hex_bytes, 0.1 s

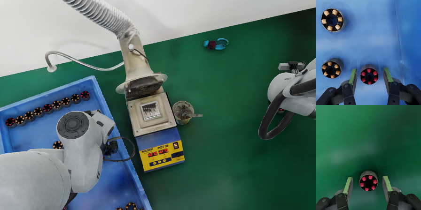R 453 871 506, -2 99 17, 100 0 8, 60. L -193 871 317, -3 99 15, 96 -1 26, 54. Camera 893, 0 86 51, 100 0 0

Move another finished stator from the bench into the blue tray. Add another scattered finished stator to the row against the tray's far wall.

80080080080080080056A80080080080080080064D
